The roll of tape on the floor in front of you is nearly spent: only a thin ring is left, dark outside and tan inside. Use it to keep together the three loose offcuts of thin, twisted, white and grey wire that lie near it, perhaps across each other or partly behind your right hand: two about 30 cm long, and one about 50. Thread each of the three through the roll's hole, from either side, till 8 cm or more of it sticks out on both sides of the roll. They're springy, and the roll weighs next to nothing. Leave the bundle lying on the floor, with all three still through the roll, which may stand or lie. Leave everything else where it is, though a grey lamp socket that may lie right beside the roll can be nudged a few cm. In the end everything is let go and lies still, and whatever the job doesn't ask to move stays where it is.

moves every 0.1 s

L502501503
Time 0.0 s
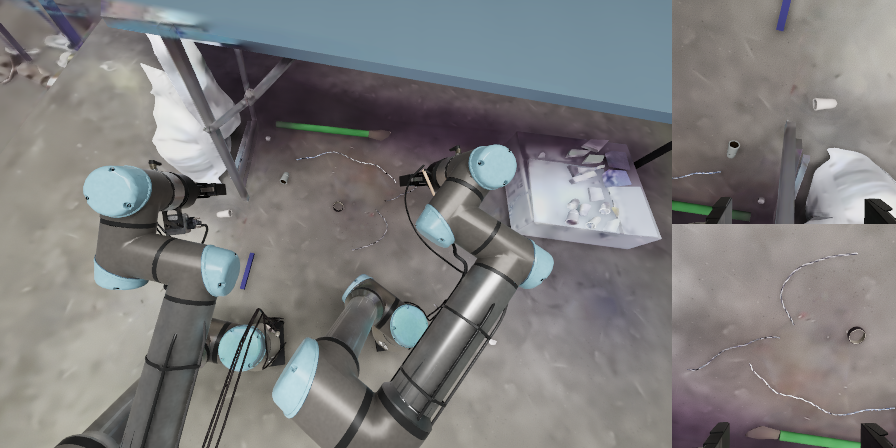C567 R570661358493588547401500487088 L425657342497587550401502490087

L507506512500502500500
L516512526501504500500
L527522543501507500500
L540532559501509500500
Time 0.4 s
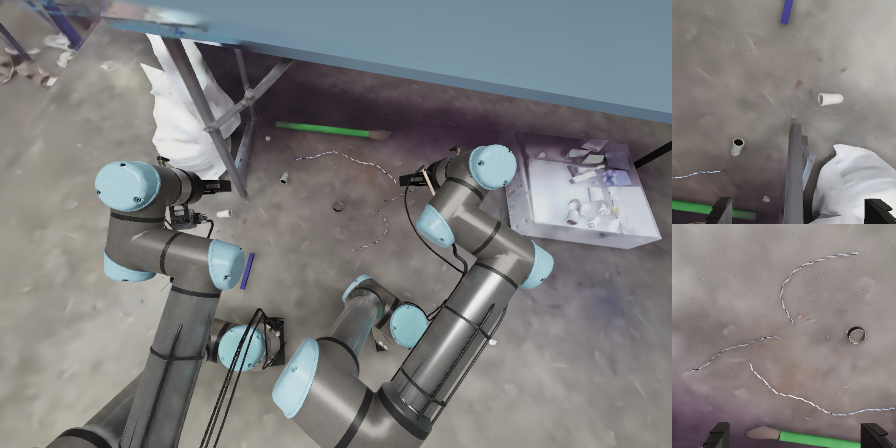C567 R570661358493588547401500487088 L429659348498586550400503492087

L553544572501512500500
L566556580502514501500
L579568584502516501500
L564556564502513501500
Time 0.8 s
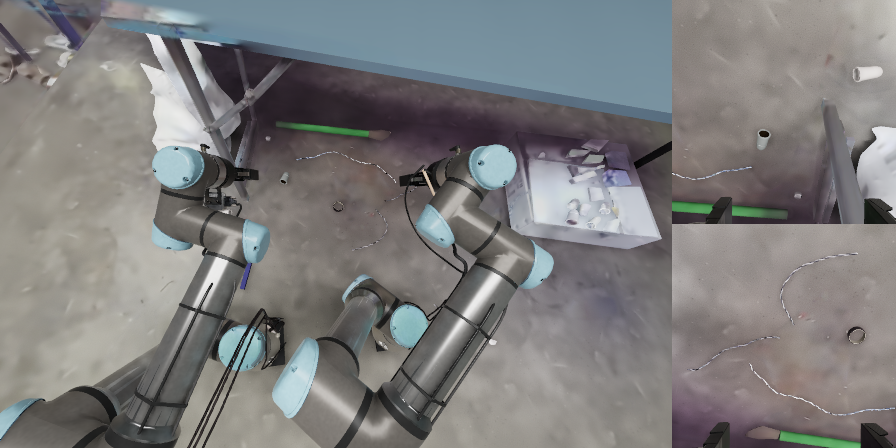C567 R570661358493588547401500487088 L443672366504586551400502503087

L572564562502514500500
L580573558502515500500
L593586557502518500500
L576571543502514500500
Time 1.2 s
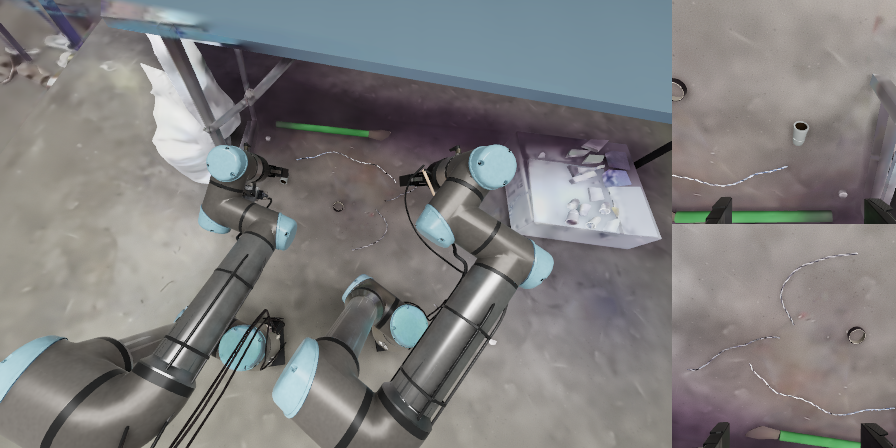C567 R570661358493588547401500487088 L459686379509585552401502514087

L582579537502515500500
L585585529502516500500
L593595522502518500500
L574576514502515500500
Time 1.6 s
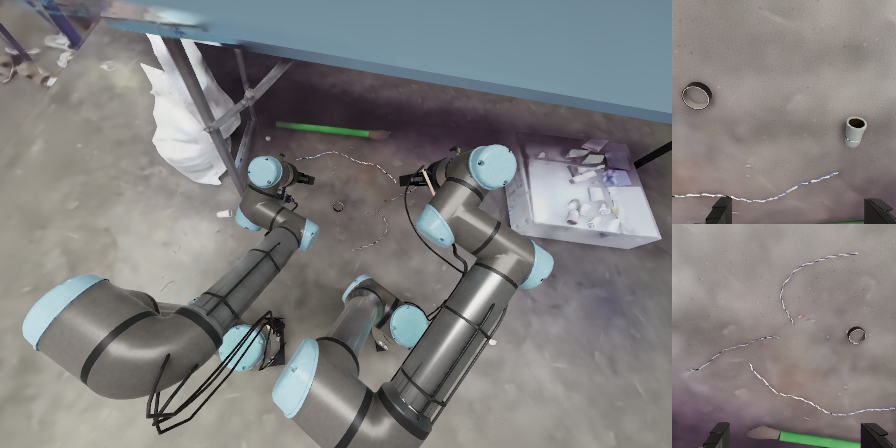C567 R570661358493588547401500487088 L483708388517584552404501529087

L574579506502515500500
L572580498502515500500
L572583491502515500500
L570583485502515500500
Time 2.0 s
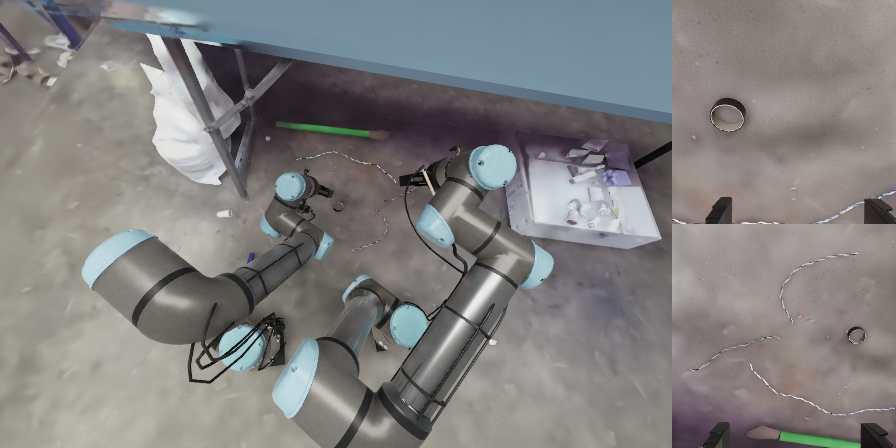C567 R570661358493588547401500487088 L500728389523583551409501540087

L562577481502515500500
L553567479502513500500
L541554480502511500500
L529539484501508500500
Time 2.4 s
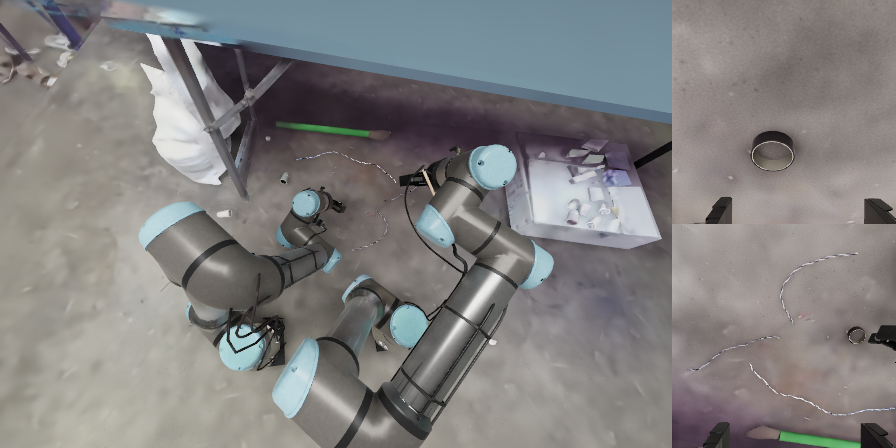C567 R570661358493588547401500487088 L513744384529582549414500550087

L519524489501505500500
L511514493
L506507496
L503504498
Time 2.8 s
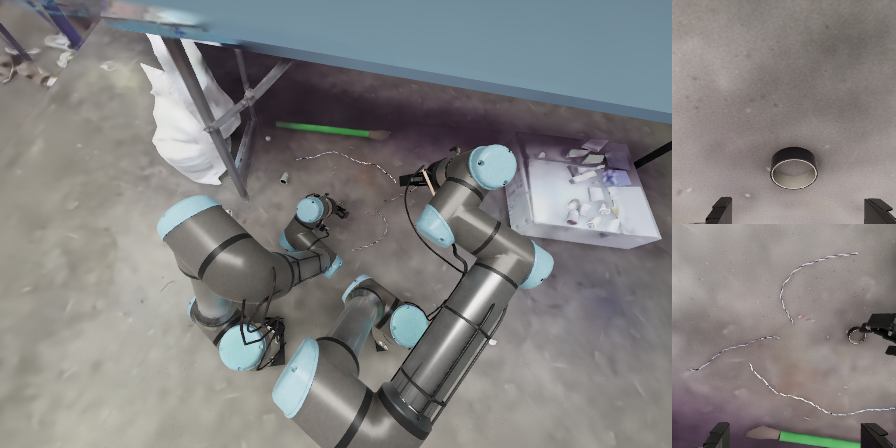C567 R570661358493588547401500487088 L517749382530582549415500553087

L501502499
hold
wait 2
R501504501499501501500
R504514505497504503500
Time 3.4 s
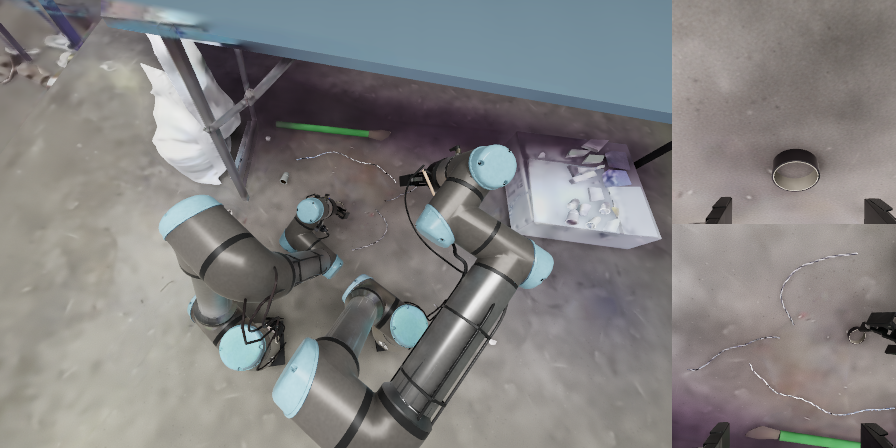C567 R570661358493588547401499487088 L517749382530582549415500553087

R508531511493508505500
R512552517489514508500
R514574522485519511500
R513594523481524512500
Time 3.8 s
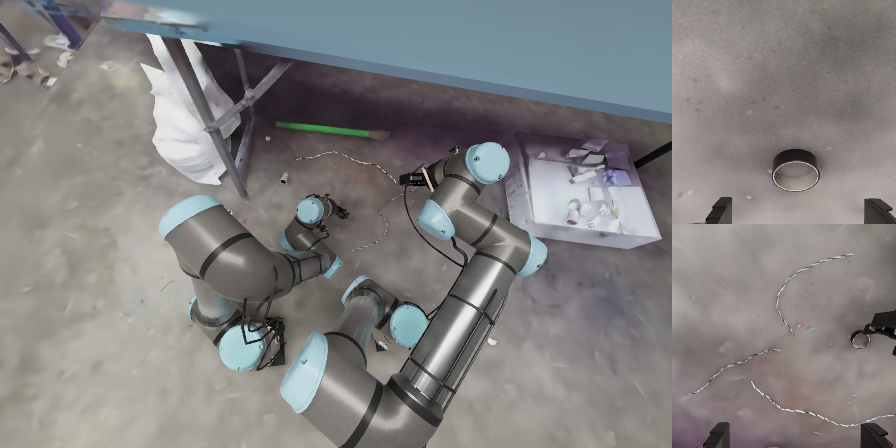C567 R572670361492591542400494495088 L517749382530582549415500553087

R510611521478528512500
R506625516475532512500
R500633509473534510500
R498604504479526507500
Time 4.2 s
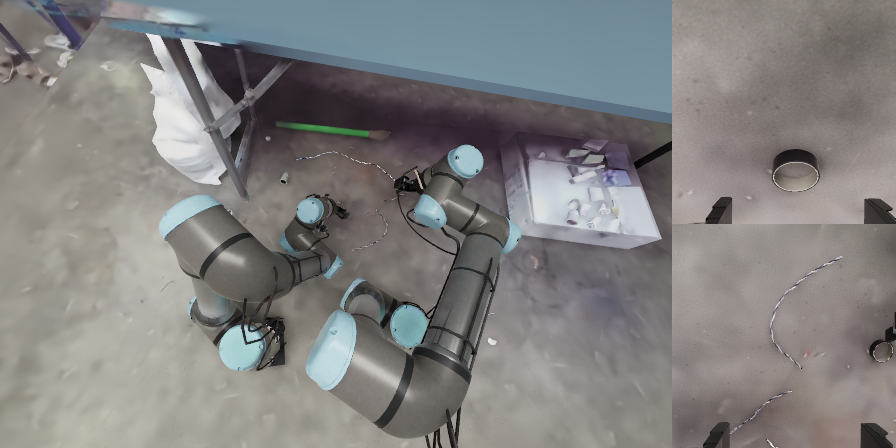C567 R575701366490597524404484525088 L517749382530582549415500553087

R494605496478527505500
R490604488478527502500
R487608481478528501500
R485605475478527499500
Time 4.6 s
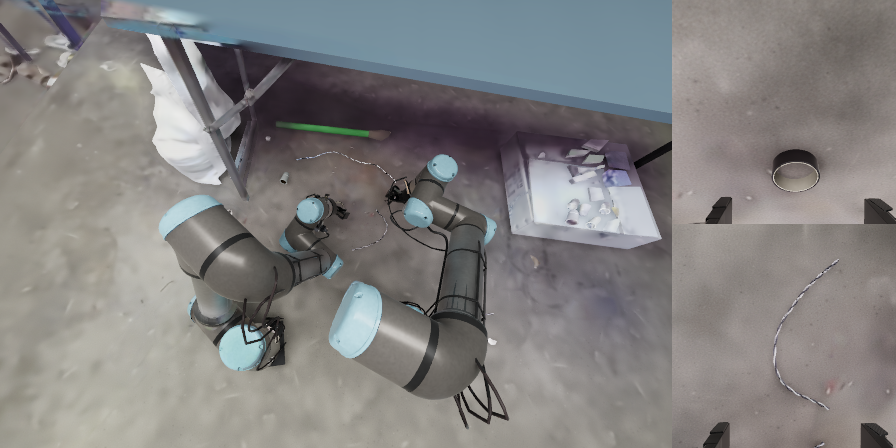C567 R573726364490599508413488548088 L517749382530582549415500553087

R484595472480525498500
R485579473483521497500
R488558478487515497500
R492537485492510498500
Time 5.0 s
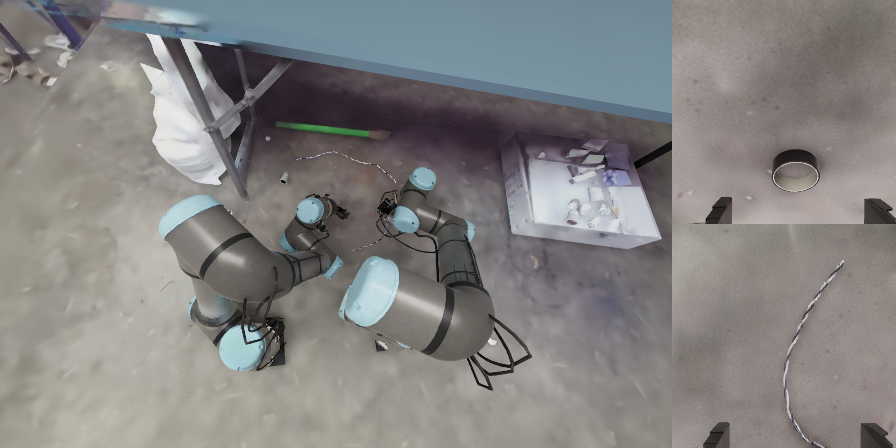C567 R570746358492600495424497565088 L517749382530582549415500553087

R495522491495506499500
R498511495498503499500
R499505497
R499503498
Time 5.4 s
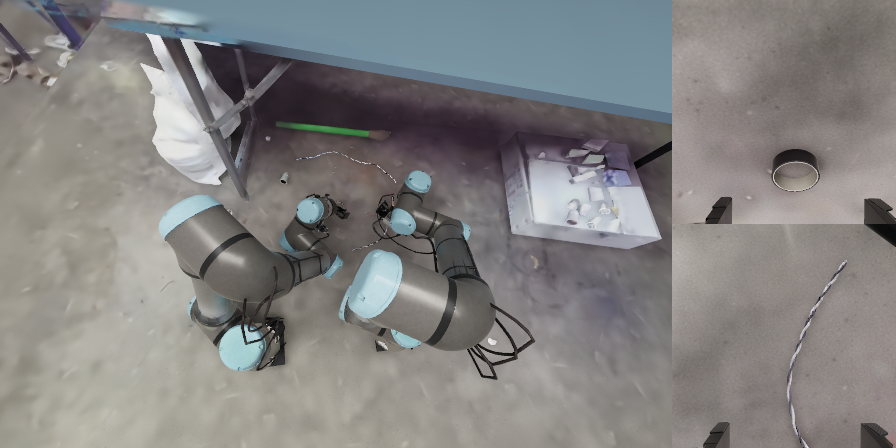C567 R569750357493599492426500567088 L517749382530582549415500553087

R500501499
hold
hold
hold
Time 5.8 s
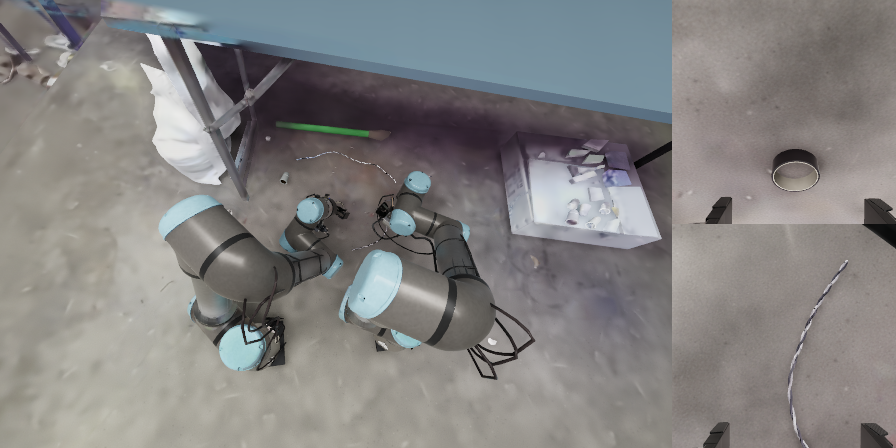C567 R569750356493599492426500568088 L517749382530582549415500553087

R499504500501498499460 L502505503500500500472
R499509500502496499460 L503510506500500500472
R499513499503494498460 L504515508500500500472
R499515499504493497490 L505518509
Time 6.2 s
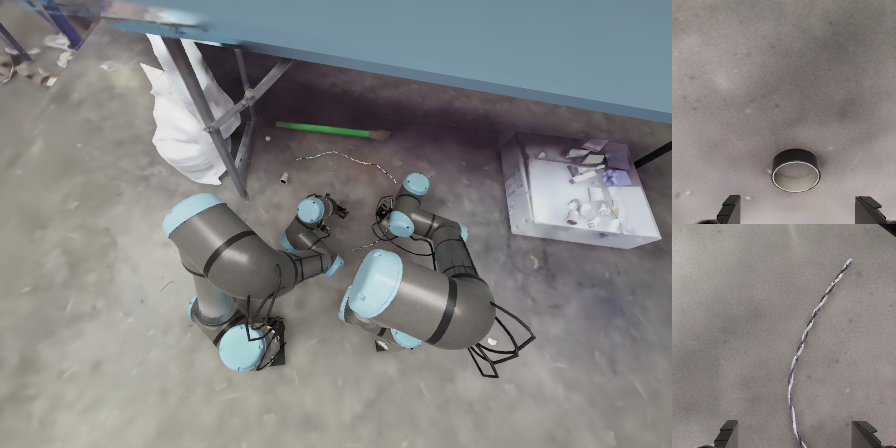C567 R569752356494600493425500566070 L518751383530582549415500553070

R499515499504493497460 L505519509500500500482
R499514499504493497461 L505518509
R499513499503494497476 L504517508
R499510499502495498477 L503514506
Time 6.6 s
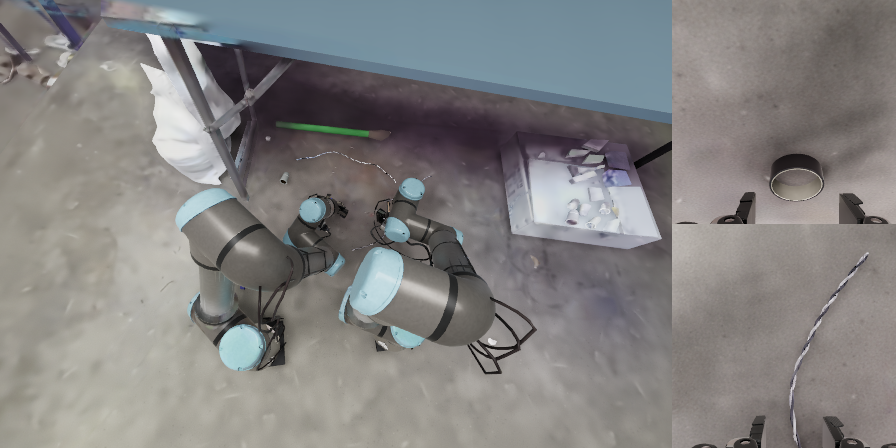C567 R568755356497600496421500561036 L519754385531582549415500553059

R499510499502496498482 L502512505
R499510500502497499494 L502510505
R499510500502497499500 L502510504
R500510500502497499500 L502509504
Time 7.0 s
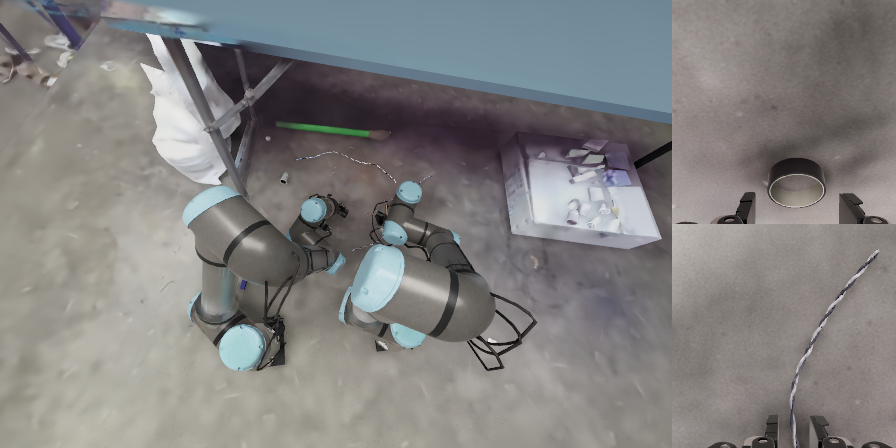C567 R568758356499600498419500559024 L520757386531582549415500553059

R500510500502497499500 L502509504
R500509500 L502508503
R500509500 L502507503
R500508500501498499500 L502507503
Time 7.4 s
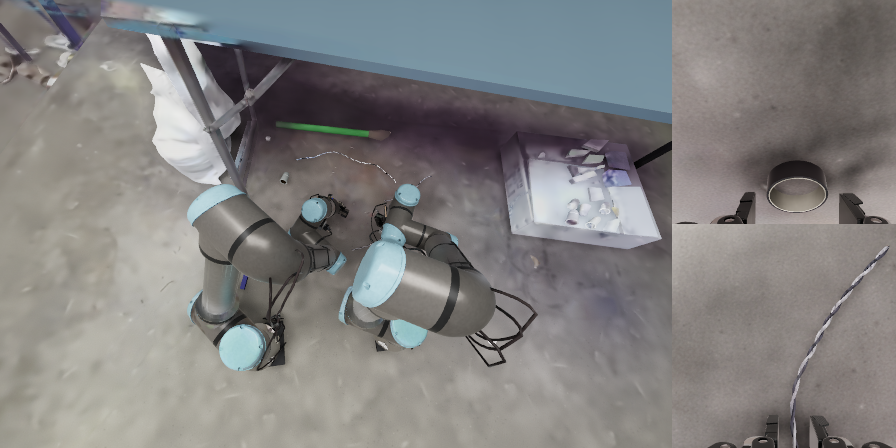C567 R568760356499600499418500557024 L520758387531582549415500553059

R500507499 L501506502
R500506500 L501505502
R500505500 L501505502
R500504500 L501505502
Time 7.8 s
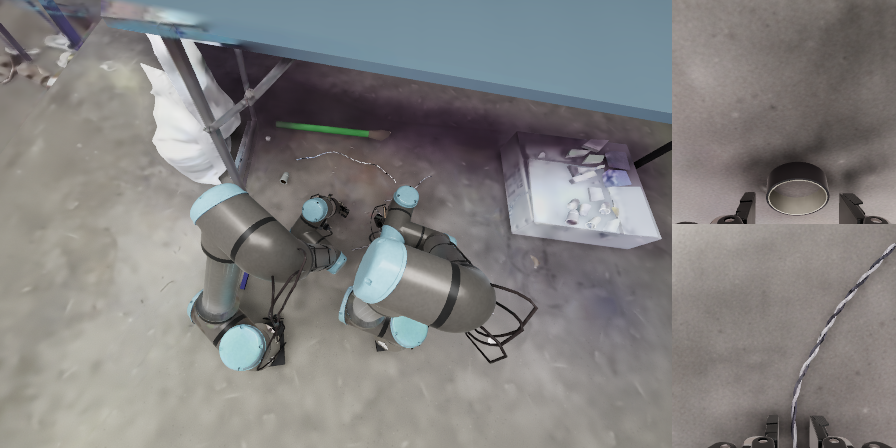C567 R568761356500600500417500557024 L520759388531582549415500553059

R500504500 L501505502
R500504500 L501505502
R500504500 L501505501
R500504500 L501505501
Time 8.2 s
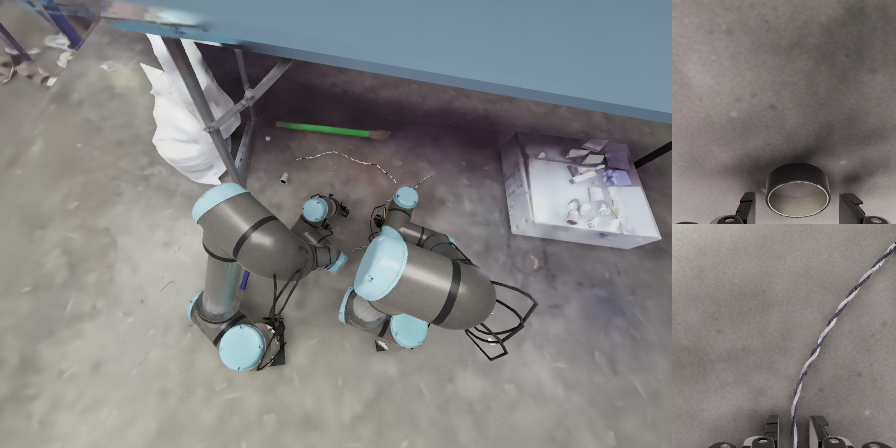C567 R568762356500600500417500556024 L521760388531582549415500553059

R500503500 L501505501
R500503500 L501505502
R500503500 L501505502
R500504500 L501505502
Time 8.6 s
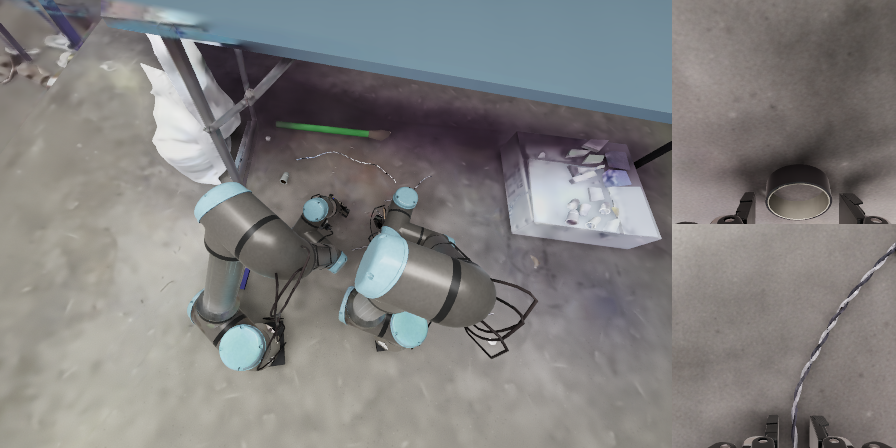C567 R568763356500600500417500556024 L521761389531582549415500553059

R500504500 L501505502
R500504500 L501505501
R500502500 L500504501
L500504500
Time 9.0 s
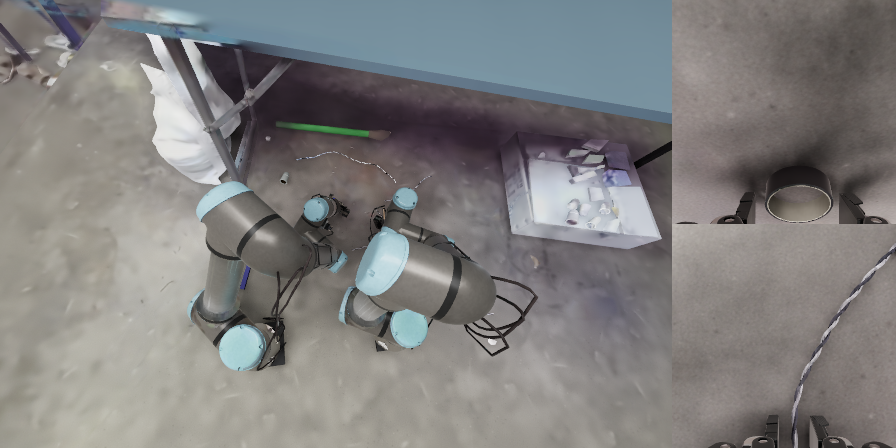C567 R568764356500600500417500556024 L521762389531582549415500553059

L500503500
L500502500
hold
hold
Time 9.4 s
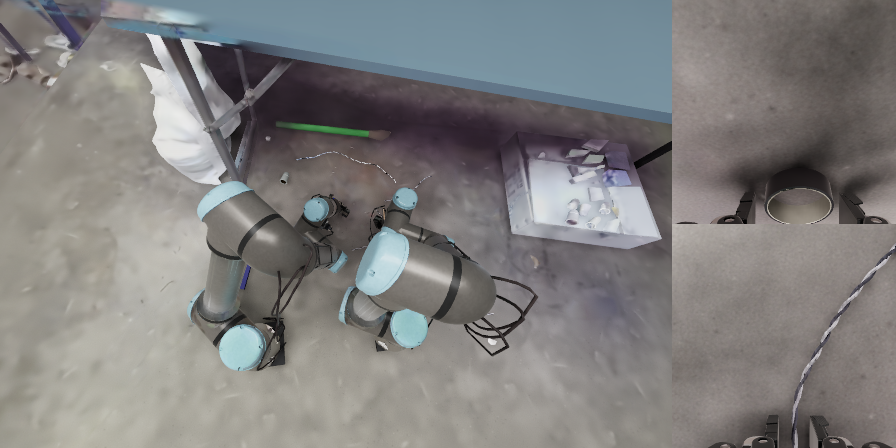C567 R568764356500600500417500556024 L521762389531582549415500553059

hold
hold
R500501500 L500501500
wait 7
R499501500 L500500500500500500460
R499502500 L500500500500500500460
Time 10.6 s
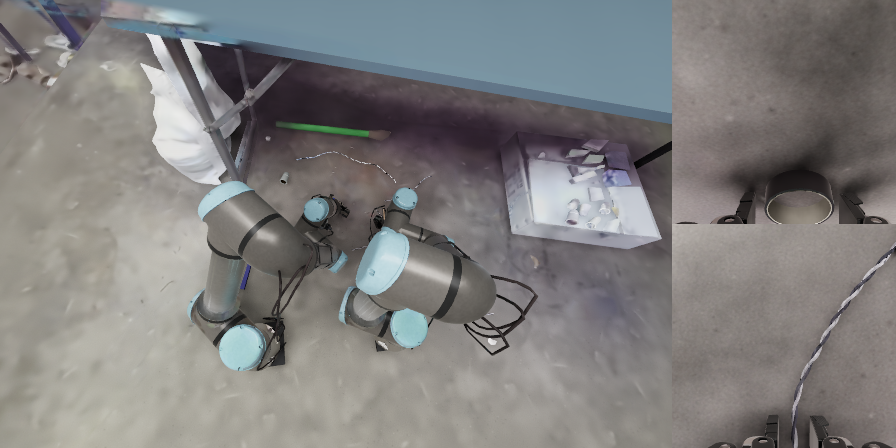C567 R568764356500600500417500556024 L521762389530582549415500553059

R499502500 L500500500500500500460
R500501499
R500502499 L500500500500500500460
R500502499 L500500500500500500460
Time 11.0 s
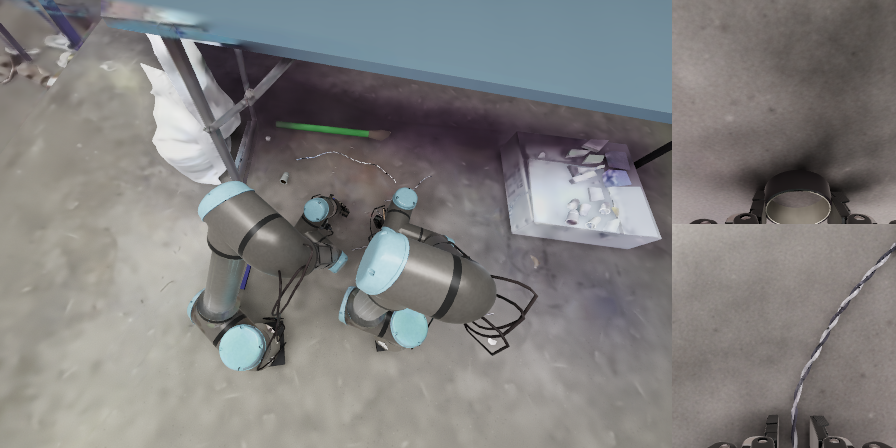C567 R568764356500600500417500556025 L521762389530582549415500553044

R500501499 L500500500500500500460
R499501499 L500500500500500500460
R500500500
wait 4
R500499500
hold
hold
hold
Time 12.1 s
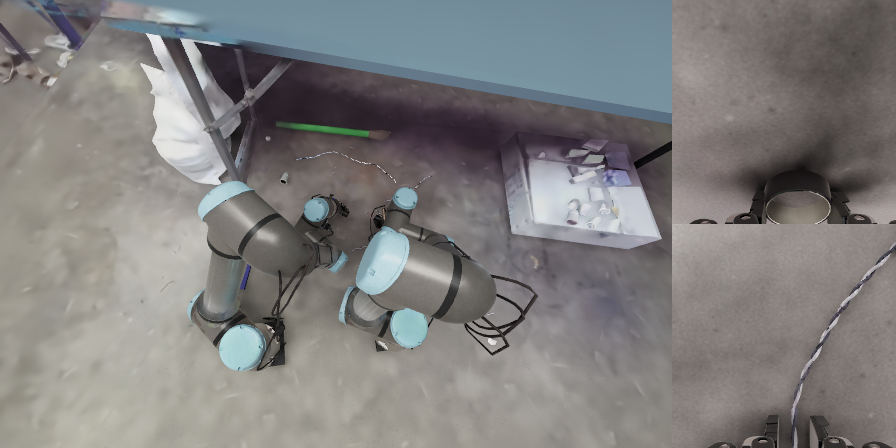C567 R568764356500600500417500556025 L521762389530582549415500553044

hold
R500498500
R500498501
R500498501
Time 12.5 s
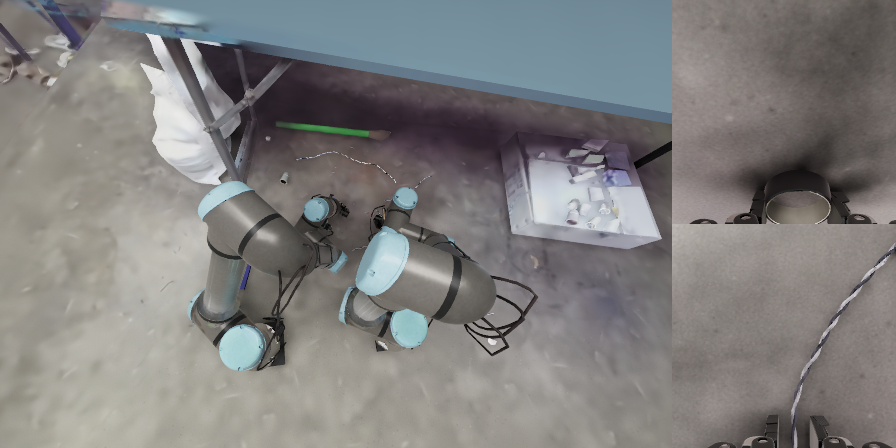C567 R568764356500600500417500556025 L521762389530582549415500553044

hold
hold
hold
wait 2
R500500500500500500476 L499494499497497498490
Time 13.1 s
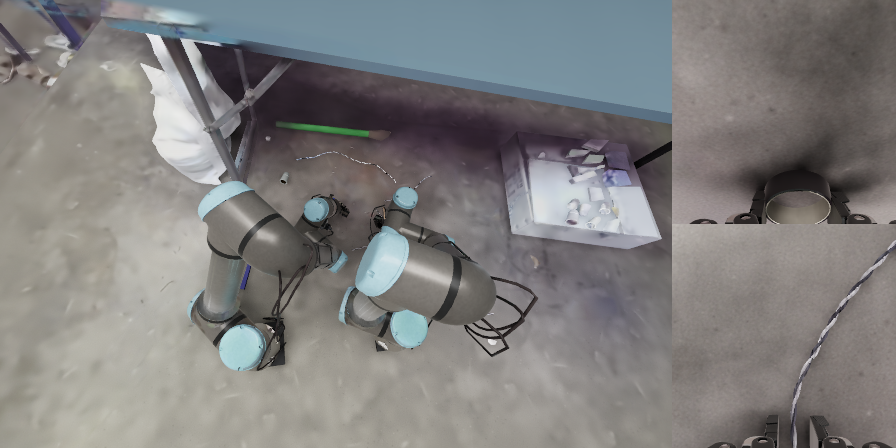C567 R568764356500600500417500556025 L521762389530582549415500553044

R500500500500500500476 L499489498495494496490
R500500500500500500476 L498485496491490494490
L497482495488486491490
R500500500500500500485 L497484493485483489490
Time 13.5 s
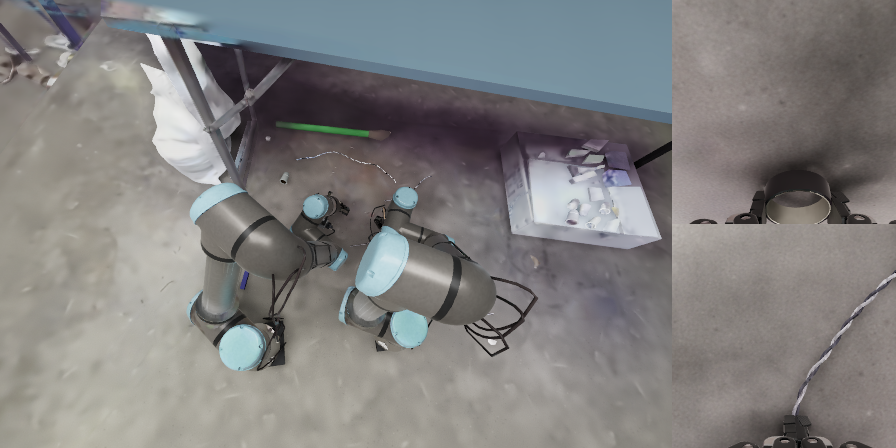C567 R568764356500600500417500556002 L521760388531584545412507547044

L496487492483481488490
L496490492481479487490
L496492492480478487490
L496493492480478486490
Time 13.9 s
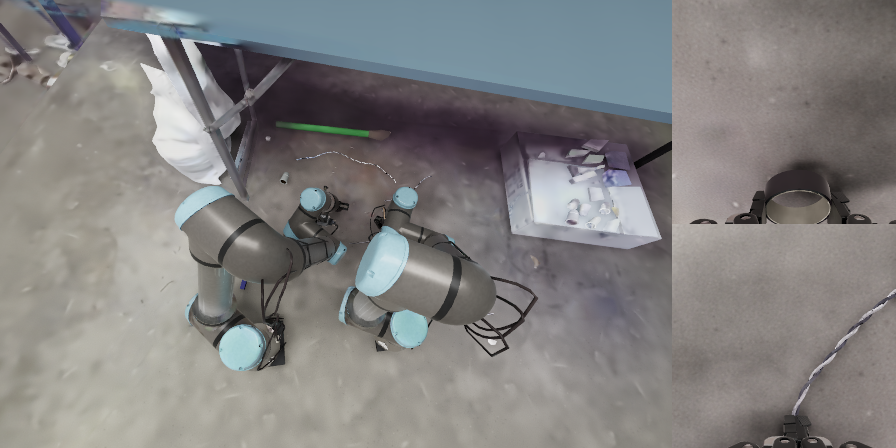C567 R568764356500600500417500556002 L520758387532587537407522529044

L496494492480478486490
R500496500 L496495492480478486490
R500491500 L496496492480478486490
R500487500 L496497492480478486490
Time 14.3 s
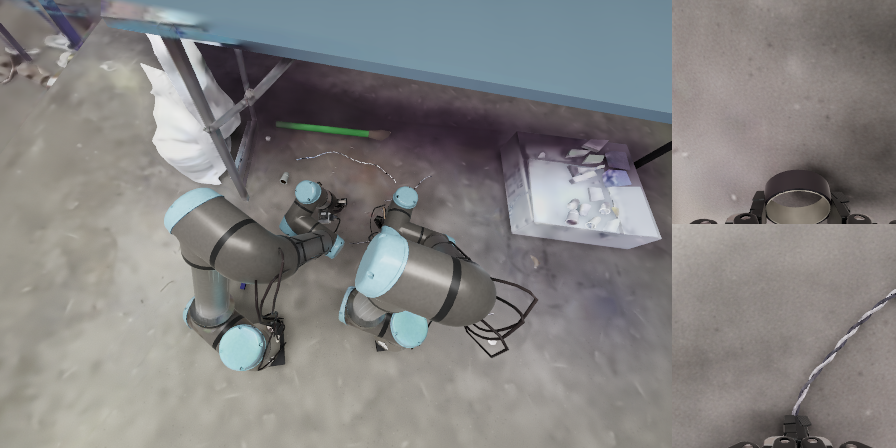C567 R568763356500600500417500556002 L519757385536589530407534509044

R500484500 L496497492480478486490
R500483500 L496497492480478486490
R500482500 L496497492480478486490
R500481500 L496498492480478486490
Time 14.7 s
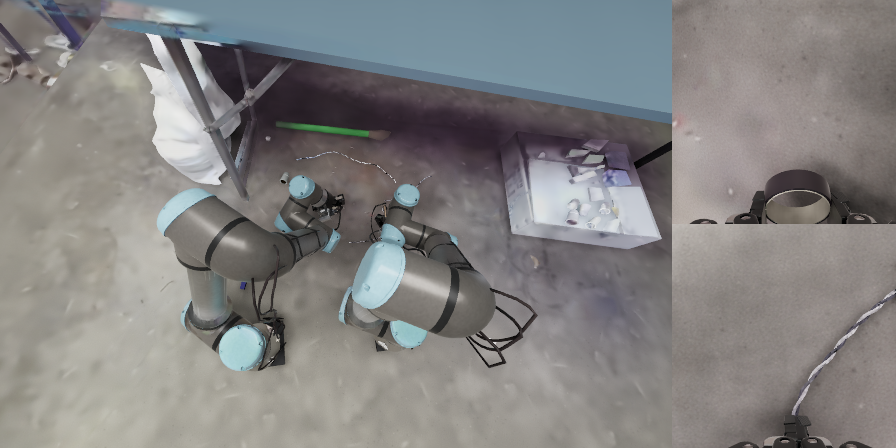C567 R568759356500600500417500556002 L518757383541589522412544486044

R500481500 L496498492480478486490
R500486500 L496499492480478487490
R500490500 L496500492480478487490
R500494500 L496500492480478487490
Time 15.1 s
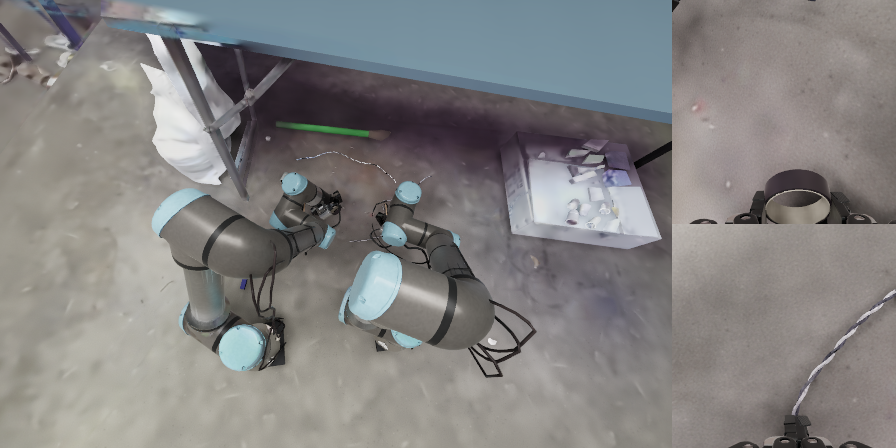C567 R568755356500600500417500556002 L517756381548586515423550459044

R500497500 L496500492480478486490
L496500492480478486490
L496500492480478486490
L495501491480478486490
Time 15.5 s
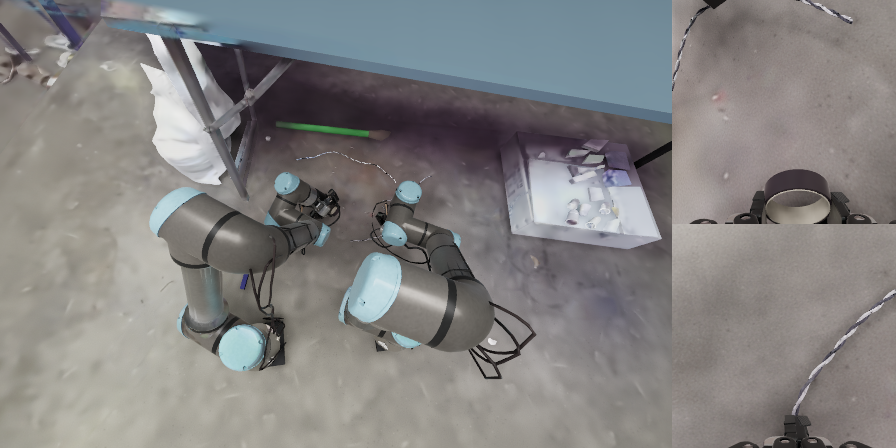C567 R568755356500600500417500556002 L516756379556582510439549438044

L495501491480478486490
L495501491479478486490
L495501491479478486490
L495501491479478486490
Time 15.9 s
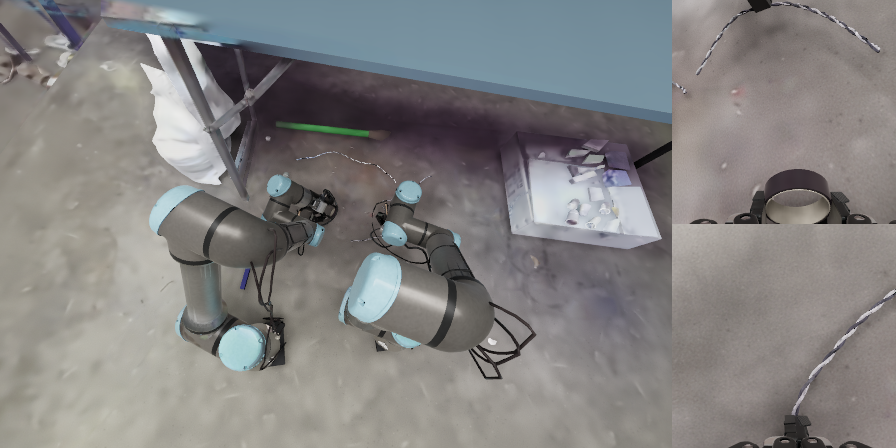C567 R568755356500600500417500556002 L515756377563577507457543420044

L495502491480478486490
L495502491480478487490
L495503491480478487490
L496502493485483490490
